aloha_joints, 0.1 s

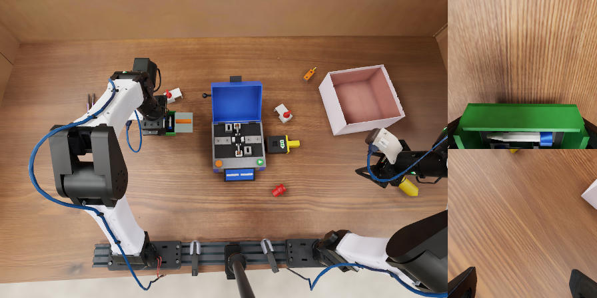R joints -43 90 64 -69 -28 -94, 233 -363 126, 27 39 -88, 77 -64 -5, 69. L joints -3 119 85 -54 2 -93, 395 226 43, 4 -4 -100, 100 1 4, 78. Camera 63 31 787, 31 -1 -95, -1 -100 0
[-0.055, 2.070, 1.491, -0.949, 0.031, -1.623, 0.82, -0.752, 1.564, 1.125, -1.209, -0.481, -1.647, 0.72]

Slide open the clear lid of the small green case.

[-0.043, 2.129, 1.475, -0.935, -0.005, -1.629, 0.75, -0.882, 1.671, 1.248, -1.177, -0.227, -1.720, 0.73]
